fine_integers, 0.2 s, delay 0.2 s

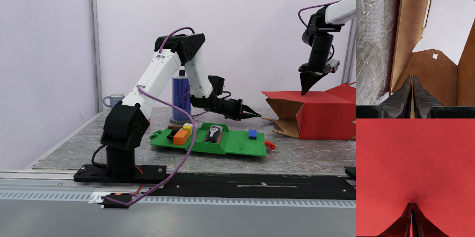R 418 -260 140, 21 2 -98, -76 -63 -18, 0. L 427 -98 48, 28 -92 -27, 16 -23 96, 0. Camera -551 157 300, 96 4 -26, 4 -100 0
41820,-25992,13953,-27251,12990,-2846,0,42739,-9838,4762,18109,3471,1406,0

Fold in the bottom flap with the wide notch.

41474,-26309,12960,-27505,12965,-2540,0,43317,-11503,8923,17342,2824,1618,0
